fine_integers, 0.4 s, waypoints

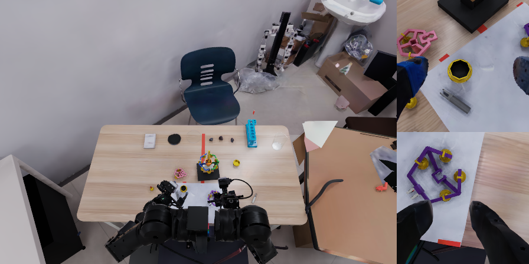R 194 -89 110, 39 7 -92, 17 -99 0, 30. L 232 122 117, 66 -55 -51, -64 -77 1, 80. Camera -139 9 1249, 53 2 -85, 1 -100 -2
19360,-8874,11001,-30328,-2599,-6329,2979,23222,12215,11691,23196,-8287,13192,7963

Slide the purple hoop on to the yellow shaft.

18367,-9408,10173,-30598,-2389,-5411,2958,23222,12231,11690,23198,-8384,13216,8002
